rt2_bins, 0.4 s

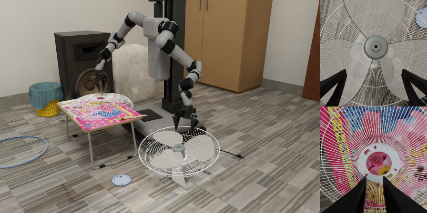R 415 -116 414, 1 19 -98, 100 -6 0, 26. L 180 541 320, 31 17 -93, 48 -88 0, 89. Base. Camera 994 1695 968, -47 -81 -34, -87 50 0

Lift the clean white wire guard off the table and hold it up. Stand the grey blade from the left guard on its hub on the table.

0 129 128 125 128 127 128 183 128 128 124 128 128 128 1 128 128 128
